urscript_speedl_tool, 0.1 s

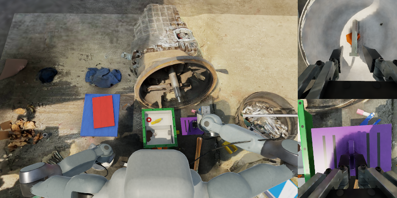R 271 1363 387, -5 97 26, 100 4 6, 8. L -308 1534 205, -21 98 1, 50 10 86, 37. Camera 1583, -1 93 38, 100 1 0

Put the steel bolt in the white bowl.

speedl(in_tool([0.000, 0.000, 0.000, 0.00, 0.00, 0.00]), a=5) # right
rq_move(255) # right
speedl(in_tool([0.000, -0.016, -0.001, 0.00, 0.00, 0.00]), a=5) # left
rq_move(158) # left
